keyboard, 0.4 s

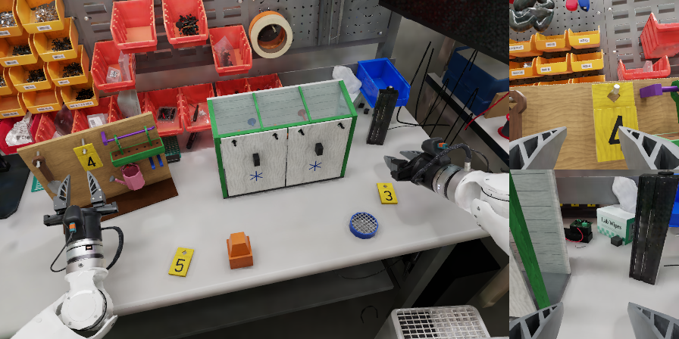R 335 639 629, -34 39 86, 94 5 35, 46. L -422 586 539, -24 -33 91, 96 9 28, 36. Camera 774, -3 73 69, 100 3 0

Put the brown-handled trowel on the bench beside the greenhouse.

R> d23 r13 s8 i4 e3 l1 x1 L> a30 f1 s12 k3 q4 l5 x1
